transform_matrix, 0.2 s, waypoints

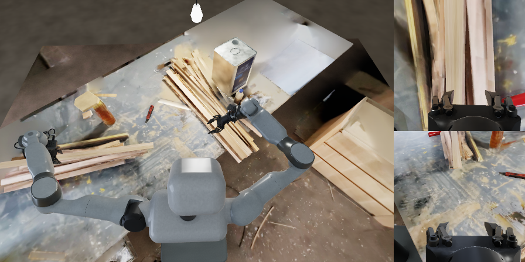R 506 -124 256, -3 70 -72, 100 3 0, 70. L 363 803 188, 7 15 -99, -99 -13 -8, 62. Camera -85 -38 1325, 47 -1 -88, -3 -100 -1
right matrix: -0.021 0.999 -0.025 0.506 0.716 0.033 0.698 -0.124 0.698 -0.004 -0.716 0.256; gripper: 0.070
left matrix: 0.137 -0.988 0.065 0.363 -0.981 -0.126 0.147 0.803 -0.137 -0.084 -0.987 0.188; gripper: 0.062

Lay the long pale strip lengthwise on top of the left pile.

right matrix: -0.020 0.999 -0.025 0.506 0.716 0.032 0.697 -0.124 0.698 -0.004 -0.716 0.256
left matrix: 0.123 -0.989 0.084 0.342 -0.985 -0.111 0.134 0.784 -0.123 -0.099 -0.987 0.217
